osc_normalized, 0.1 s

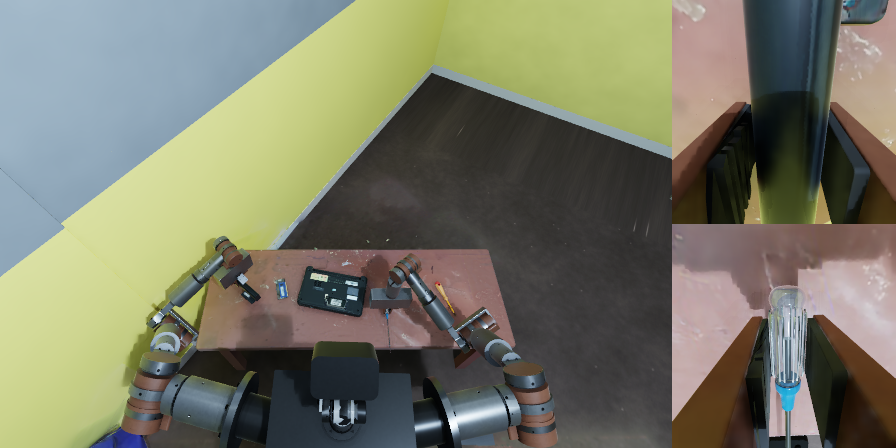R 395 -181 53, -1 -1 -100, 5 -100 1, 14. L 492 407 66, 0 0 -100, -78 62 0, 26. Camera -129 12 1384, 57 1 -82, 3 -100 1

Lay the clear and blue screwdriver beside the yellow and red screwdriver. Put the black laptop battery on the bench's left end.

[0.000, 0.000, 0.000, 0.000, 0.000, 0.000, 0.76, 0.000, 0.000, 0.004, -0.004, -0.003, -0.003, 0.43]
